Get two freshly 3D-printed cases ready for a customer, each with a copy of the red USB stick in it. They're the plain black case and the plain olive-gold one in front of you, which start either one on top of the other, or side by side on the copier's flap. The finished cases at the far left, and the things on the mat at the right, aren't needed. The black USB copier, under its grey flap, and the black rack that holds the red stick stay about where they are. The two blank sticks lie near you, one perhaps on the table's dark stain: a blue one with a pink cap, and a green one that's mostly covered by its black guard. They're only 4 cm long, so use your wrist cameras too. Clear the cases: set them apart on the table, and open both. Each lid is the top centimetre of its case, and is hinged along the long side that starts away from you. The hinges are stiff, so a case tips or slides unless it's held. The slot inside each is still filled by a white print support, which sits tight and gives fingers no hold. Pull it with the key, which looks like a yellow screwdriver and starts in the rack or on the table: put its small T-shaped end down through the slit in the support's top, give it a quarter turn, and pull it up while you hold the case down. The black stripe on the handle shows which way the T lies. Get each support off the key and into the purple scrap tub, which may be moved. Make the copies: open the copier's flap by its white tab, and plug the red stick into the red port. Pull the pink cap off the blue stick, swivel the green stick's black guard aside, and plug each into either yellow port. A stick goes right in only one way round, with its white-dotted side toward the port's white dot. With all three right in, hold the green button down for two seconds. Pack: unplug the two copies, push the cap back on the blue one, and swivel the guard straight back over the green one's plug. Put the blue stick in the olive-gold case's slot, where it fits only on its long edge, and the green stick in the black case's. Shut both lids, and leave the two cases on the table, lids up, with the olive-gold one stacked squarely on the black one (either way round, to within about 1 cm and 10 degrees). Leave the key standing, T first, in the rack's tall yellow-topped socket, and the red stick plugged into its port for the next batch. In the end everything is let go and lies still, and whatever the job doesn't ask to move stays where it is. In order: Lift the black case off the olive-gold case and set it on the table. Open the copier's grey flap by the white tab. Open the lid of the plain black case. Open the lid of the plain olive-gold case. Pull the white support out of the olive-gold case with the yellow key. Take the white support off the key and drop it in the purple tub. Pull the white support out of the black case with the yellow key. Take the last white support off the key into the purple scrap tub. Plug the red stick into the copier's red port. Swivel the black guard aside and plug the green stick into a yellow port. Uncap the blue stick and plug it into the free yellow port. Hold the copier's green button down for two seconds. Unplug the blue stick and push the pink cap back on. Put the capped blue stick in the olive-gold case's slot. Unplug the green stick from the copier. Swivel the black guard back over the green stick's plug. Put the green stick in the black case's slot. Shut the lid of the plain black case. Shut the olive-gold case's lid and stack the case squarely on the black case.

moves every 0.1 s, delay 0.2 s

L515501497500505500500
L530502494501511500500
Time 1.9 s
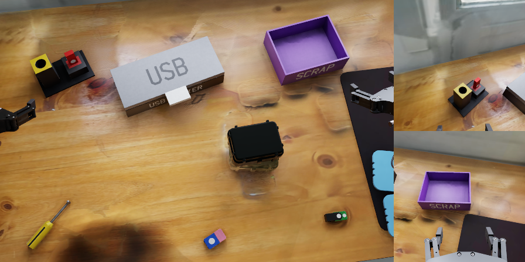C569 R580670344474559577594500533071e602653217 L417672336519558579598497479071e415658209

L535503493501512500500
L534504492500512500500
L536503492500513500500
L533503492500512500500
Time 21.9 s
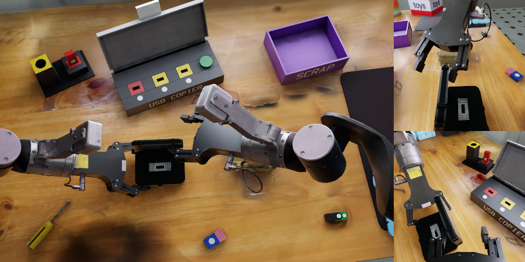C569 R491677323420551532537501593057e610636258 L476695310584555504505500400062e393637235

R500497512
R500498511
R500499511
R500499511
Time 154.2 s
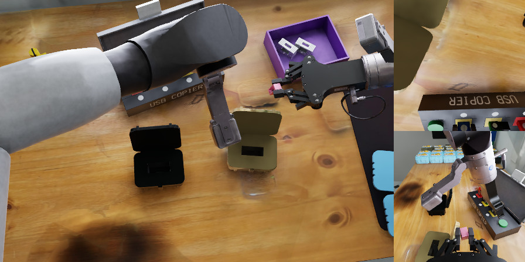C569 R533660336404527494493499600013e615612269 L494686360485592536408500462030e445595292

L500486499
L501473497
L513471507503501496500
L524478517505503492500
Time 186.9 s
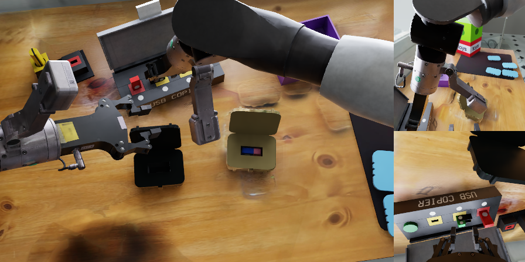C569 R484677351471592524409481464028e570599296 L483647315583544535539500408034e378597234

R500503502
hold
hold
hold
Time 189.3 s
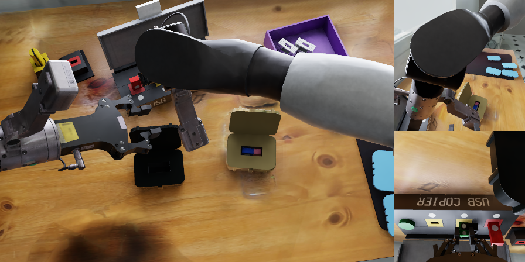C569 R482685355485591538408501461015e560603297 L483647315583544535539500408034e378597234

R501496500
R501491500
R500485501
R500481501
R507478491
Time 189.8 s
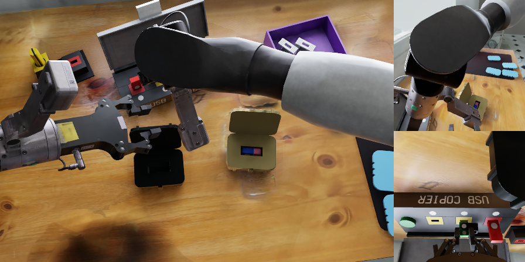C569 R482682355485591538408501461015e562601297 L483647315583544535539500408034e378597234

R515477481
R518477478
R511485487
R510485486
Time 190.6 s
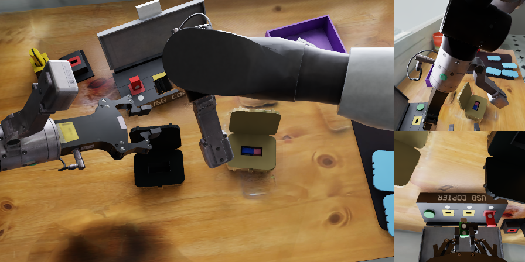C569 R493667341485591538408501461015e577593295 L483647315583544535539500408034e378597234

R515481481e519474493
R519477479501500500490
R512485487
R512485486 L508504504
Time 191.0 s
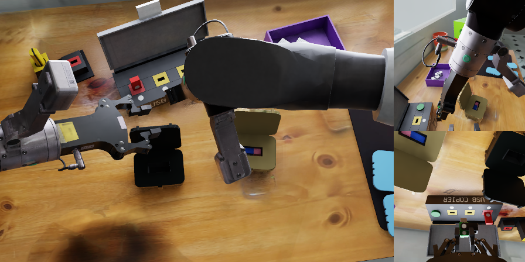C569 R498661333485591537408501461015e584586293 L483647315583544535539500408034e378598235

R514482482e515475490 L514507506
R513482483e514470489 L516508505
R513484488 L513508504
R508490493 L509506502
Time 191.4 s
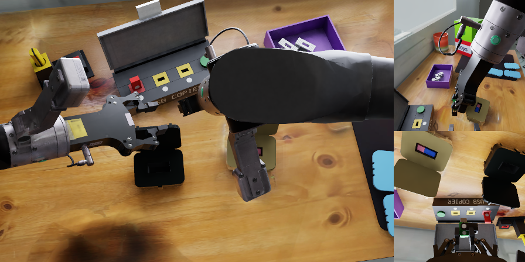C569 R503655326484591537408500461015e590581290 L487648318583544535539501408034e379598238

R503496498 L509506502
Re498484497 L510506503
Re496481496 L510506502
R502498501 L508505502
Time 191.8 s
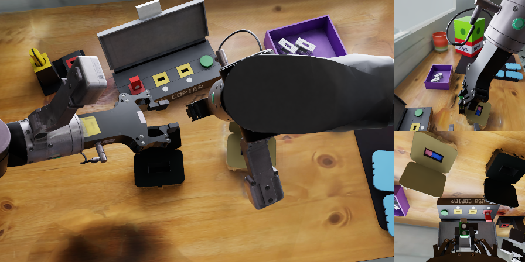C569 R505653324484591537408500461015e592576288 L490650319583544535539501408034e380599242

L507505502
L507505502
Re497490498 L507505501
Re497488497 L507505501
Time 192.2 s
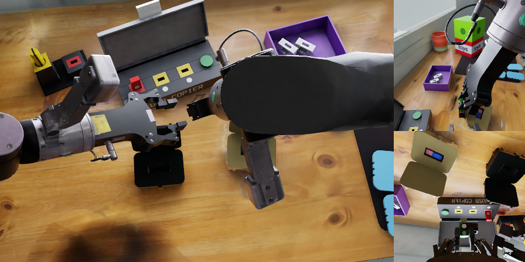C569 R505652325485591538408501461015e591571287 L493652320583544535539501408034e381600246

L505503501
L503502500
L501502499
hold
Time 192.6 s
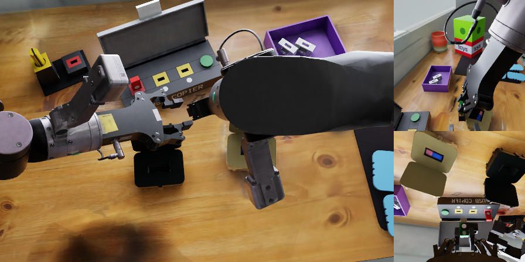C569 R505652325485591538408501461015e590569287 L495652321583544535539501408034e382601247

hold
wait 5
L506502503502500501500
L510504506504500501500
L508503504504501501500
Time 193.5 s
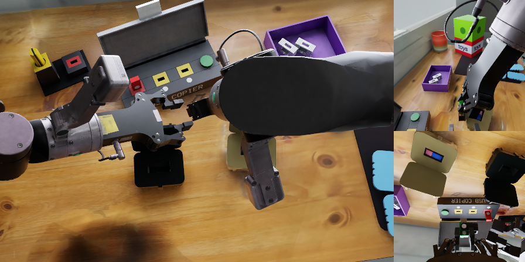C569 R505652325485591538408500461015e590569287 L495653321582544536539502408034e383601248

L506504503
L506504503
L506504503
L506504503
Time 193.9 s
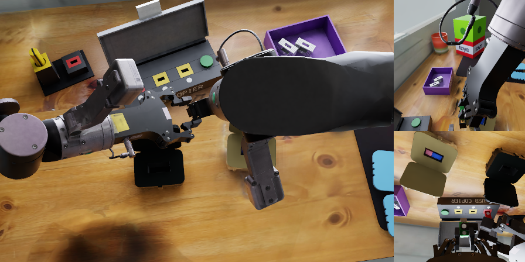C569 R505652325485591538408500461015e590569287 L499654323582543537539505408034e384602251

L506504503
L503502502
L502501502
L503502502
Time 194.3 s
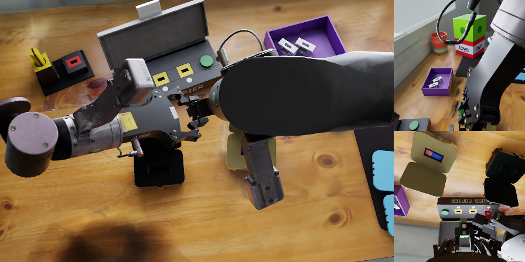C569 R505652325485591538408500461015e590569287 L501656323582543537538505408034e386603254

L502502501500500500475
L501501501500500500475
L500500501500500500484
hold
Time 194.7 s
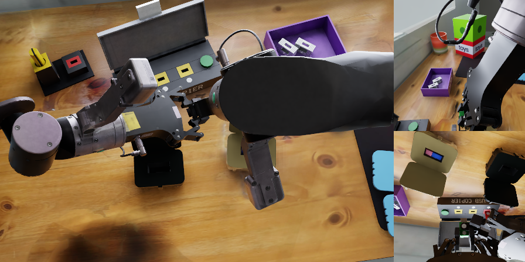C569 R505652324484591538408500461015e590569287 L501656324582543537539505408013e386604254

hold
hold
R500500501497500508490 L500500500501500498505
R501500501494500515490 L500501500502500496500
R502500500492500517490 L501501499502501495500
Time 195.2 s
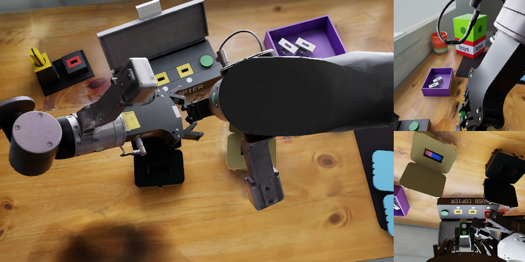C569 R505652325481591537408496461015e593571285 L501656325583542537539505408012e386604254

R502500500492499517490 L501501499502501495500
R501501500492499517490 L500502499502501495500
R501501499492500517490 L501502498502501495500
R501501499492500518490 L501502499502500495500
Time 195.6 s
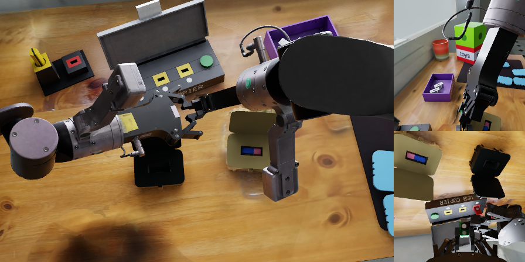C569 R505652325458587527413470462015e605577280 L502656325586535538539505408012e386606254

R501501499492499518490 L501502499502500495500
R501502499492499517490 L501502498502501495500
R501502499492499517490 L501502499502501495500
R502502499492499517490e512523489 L501502499502501496500
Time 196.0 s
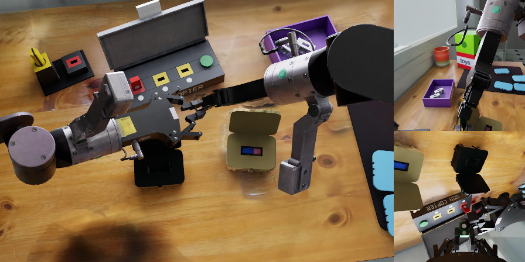C569 R506652326437576518424445465015e613585274 L502656325588526539539505408012e386608253

R502502499492500517490e510522490 L502502498502501496500
R501503499492500517490 L501503498502501495500
R501503498492499517490 L501503498501501495500
R501503498492499517490 L502503498501501496500
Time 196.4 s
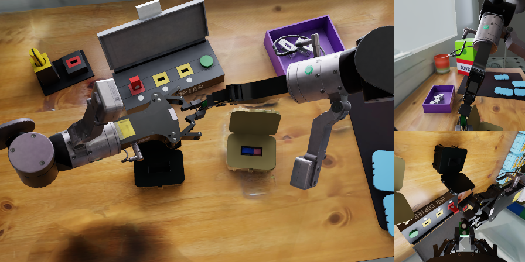C569 R506653326420559510441425471015e617593271 L502656325590518539539505408012e387610253

R501503499492499517490 L502503499502501495500
R500503499492499517490 L502503499502501495500
R500504498492499517490 L501504499502500496500
R499503498495499509490 L501503498
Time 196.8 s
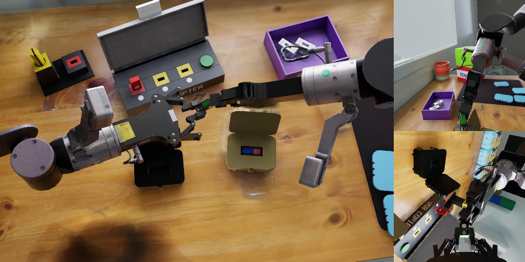C569 R507653326407537504463410478015e618598270 L502657325591510539539505408012e388613254

R499502498498500502490 L501503499
hold
hold
R499499499
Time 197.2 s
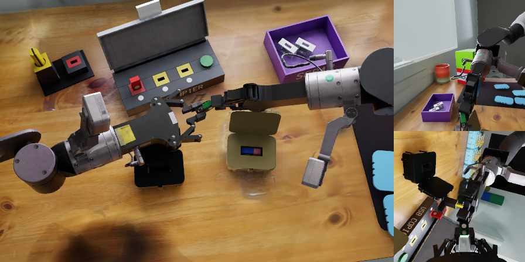C569 R507654326405530502470406482015e617601271 L502657325592508539539505408012e388614254

R499499499
R499499499
R499499499
R499499499
R499499499
R499499499 L500500500501501497500
R499499499 L500500500502501495500
L501501499501500497514
L501501499500500499509
L500500500500500500505
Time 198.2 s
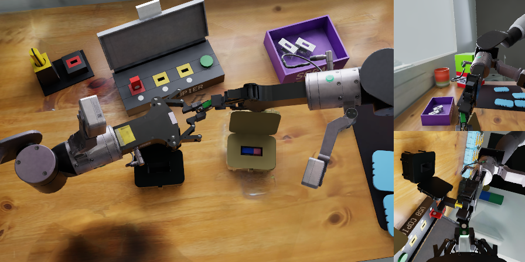C569 R507654325404529502471406482015e617602270 L502658325592504539539505408015e389615254

hold
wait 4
L500497501497499507500
L501494501494499514500
L502486501494499515500
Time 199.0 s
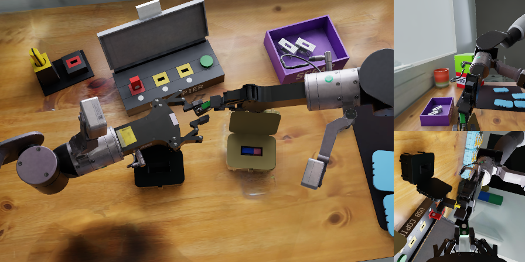C569 R507654325404529502471406482015e617602270 L503659324592510539539505408021e388614254

L502485501494499515500
L502489501498499508479
L501492501501500501479
L500499500500500500489
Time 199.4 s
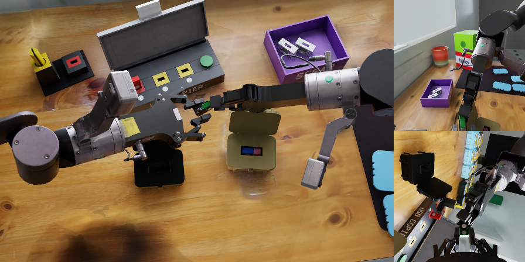C569 R507653325404529502471406482015e617602270 L503655325587530539539505408012e386608254

L500499500500500500489
L500499500500500500489
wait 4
R500500500500500500516
R500500500500500500516
R500500500500500500513
hold
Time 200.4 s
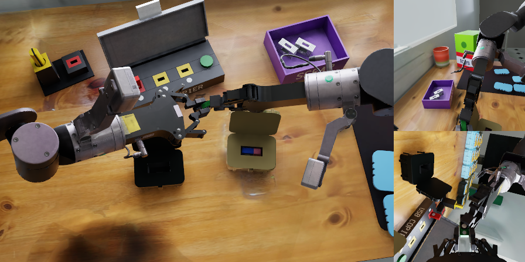C569 R507653325404529502471406482027e617602270 L503654325587530539539505408012e386607254

hold
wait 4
R514496500
R529492500
R522494502
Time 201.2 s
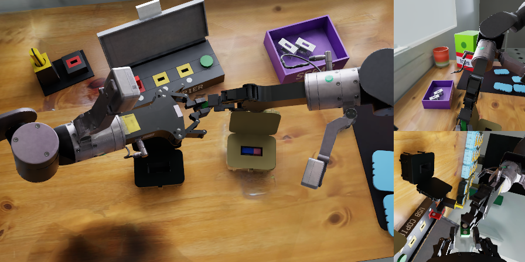C569 R508653325404529501471406482030e618601270 L503654325587530539539505408012e386607254

R506498502495503498500 L495508488501502502490
R497501499491504497500 L490515475502504504490
R496501498491505497500 L487519470502505505490
R496501497490505497531 L486521472503505505490
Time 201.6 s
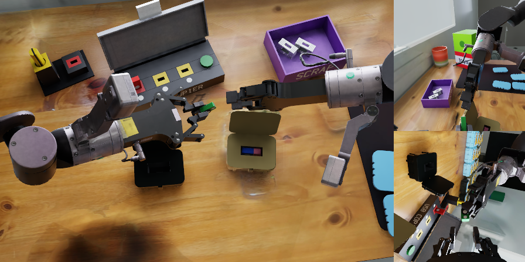C569 R513652326405532503468406490030e620600267 L501657320587531537536508407012e385606251

R497501498490505497531 L484523475503506506490
R497501498491505497519 L484523475503506506490
R497501498491506497500 L482524482504506506490
R496501498490506497500 L480528486504507507490
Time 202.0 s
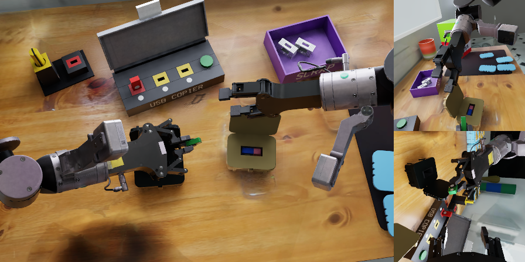C569 R512653325407536506464407507060e620598267 L495665310587537532527516405012e382605245

R496501499490505497500 L478529491504506508490
R496501499490505497500 L477528499503506508490e499506495
R496501498490505497500e501501499 L477528506504506507490e502508501
R496501497492505498500e501501499 L479525511504505506490
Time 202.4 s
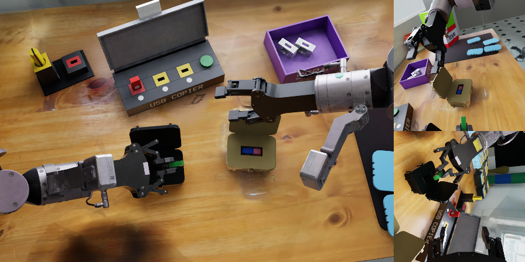C569 R511654325409542508461411525060e621597266 L487677305586544524514524404012e381606243

R497499499495503499500 L488516506502504504490
R497502498492504497500 L496506503
R495502499487508496500
R494502497485508496500
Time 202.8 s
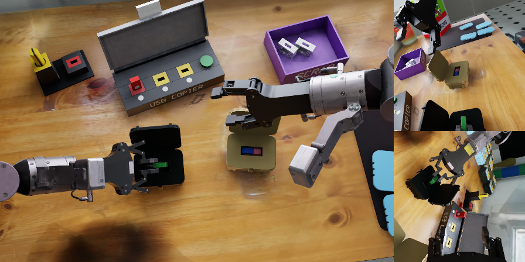C569 R510655325412546509461416538060e620596267 L481683309585548522509529405012e382607244

R494501497486507496500
R494502497486508496500
R494502497485508496500
R494502497485507495500
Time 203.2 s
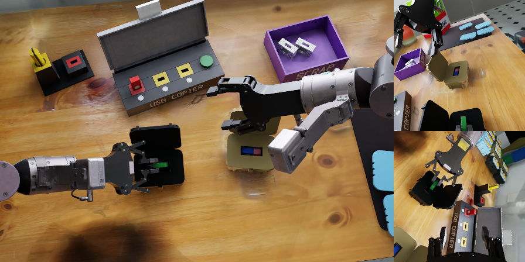C569 R508656324416553510463430561060e619594268 L481683308585548522508529405012e382607244

R493501498486508495500
R493501497486508496500e495503506
R493501497486507496500e495504506
R493502497485508496500
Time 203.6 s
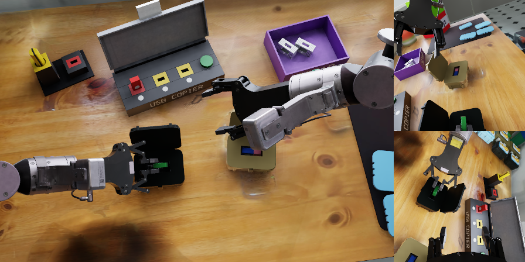C569 R506657323421561507467449580060e617593271 L481683308585548522508529405012e382607244

R493502498486508496500
R494501498486508496500
R494500499486508496500
R494501499486508496500
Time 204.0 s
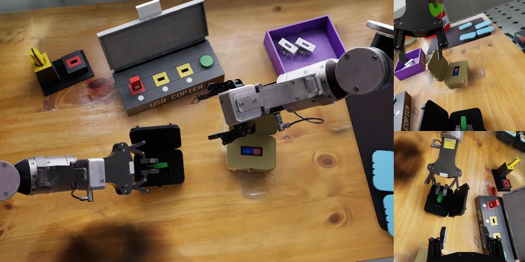C569 R504659322426567502476471593060e614594274 L481683308585548522508529405012e382607244

R494501499486508496500
R494501499485508496500
R493501499485508496500
R495500500493505497500
